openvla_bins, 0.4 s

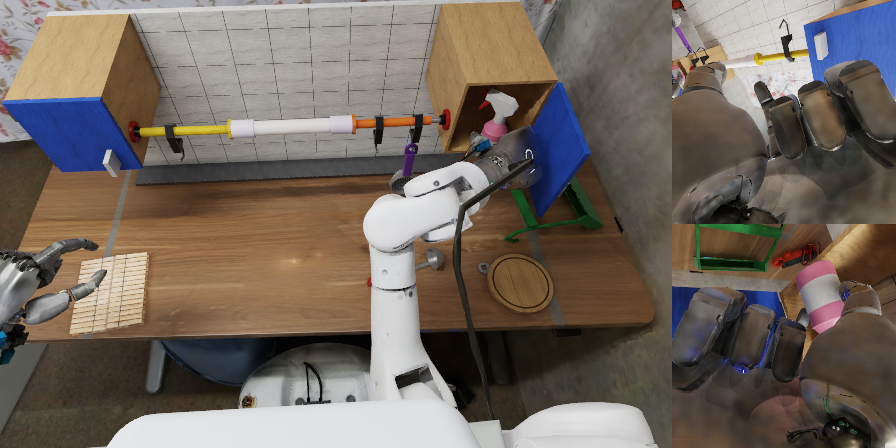R 286 -154 776, 0 -24 97, -100 1 0, 37, tips -47 -142 241, -45 -189 241, -19 -147 138, 2 -149 134, 22 -156 126. L -388 59 685, 59 -31 75, -19 -95 -25, 32, tips -73 147 226, -72 188 226, -35 155 128, -17 158 123, 1 165 116. Camera 903, 0 -52 -85

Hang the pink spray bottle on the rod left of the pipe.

129 137 122 128 128 128 0 128 128 128 128 128 128 128 128 128 128 128 128 128 128 128 128 128 128 128 128 128 93 128 128 128 128 128 128 128 128 128 128 128 128 128 128 128
